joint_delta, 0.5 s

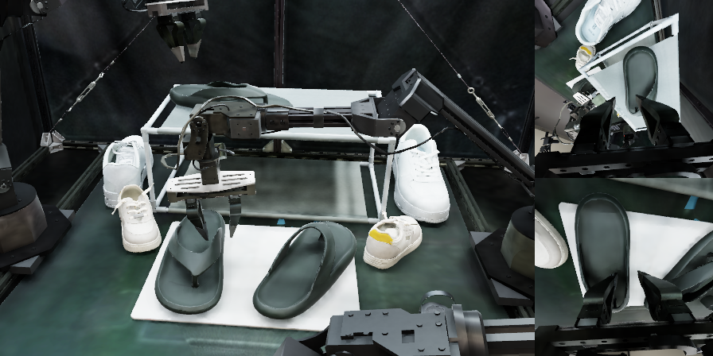R joints -1 50 -50 -2 91 80, 11 82 51, 1 -8 -100, 16 -98 8, 39. L joints 49 12 -29 -11 108 -111, 273 184 302, -14 -12 -98, 91 -40 -8, 38. Camera -745 -72 582, 88 8 -48, 9 -100 1

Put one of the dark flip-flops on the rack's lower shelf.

R498509503500503499461 L500500500500500500501
